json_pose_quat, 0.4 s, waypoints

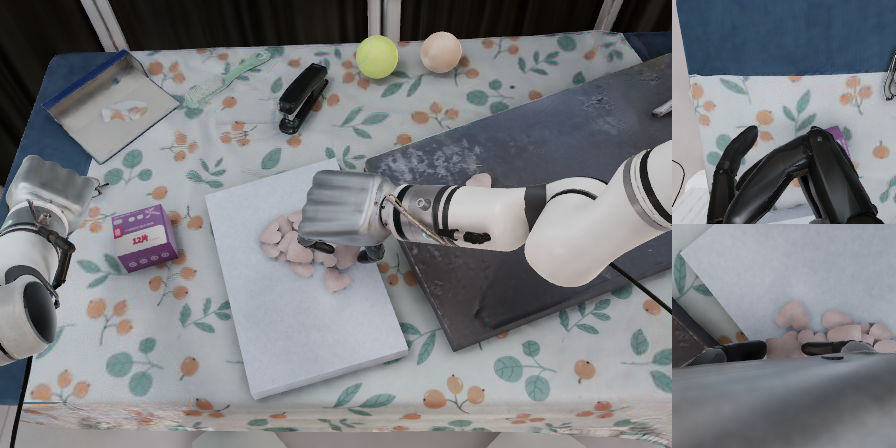R 370 68 73, -13 4 -99, 26 96 1, 30, tips -13 96 121, -24 123 139, -27 82 85, -45 82 84, -55 84 62. L 371 417 105, -13 11 -99, 99 -2 -13, 51, tips 31 87 124, 48 130 135, 39 81 78, 58 80 75, 65 81 53. Camera 21 16 740, 50 8 -86, 4 -100 -7
{"right": {"position": [0.370, 0.068, 0.073], "rotation": [0.066, -0.132, -0.989, -0.013], "gripper": 0.030, "thumb": [-0.013, 0.096, 0.121], "index": [-0.024, 0.123, 0.139], "middle": [-0.027, 0.082, 0.085], "ring": [-0.045, 0.082, 0.084], "little": [-0.055, 0.084, 0.062]}, "left": {"position": [0.371, 0.417, 0.105], "rotation": [0.086, -0.714, -0.695, 0.008], "gripper": 0.051, "thumb": [0.031, 0.087, 0.124], "index": [0.048, 0.130, 0.135], "middle": [0.039, 0.081, 0.078], "ring": [0.058, 0.080, 0.075], "little": [0.065, 0.081, 0.053]}}

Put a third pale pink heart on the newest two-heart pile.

{"right": {"position": [0.463, -0.066, 0.073], "rotation": [0.051, -0.232, -0.971, -0.011], "gripper": 0.013}, "left": {"rotation": [0.086, -0.715, -0.694, 0.008], "gripper": 0.055, "thumb": [0.031, 0.088, 0.123], "index": [0.048, 0.129, 0.135]}}
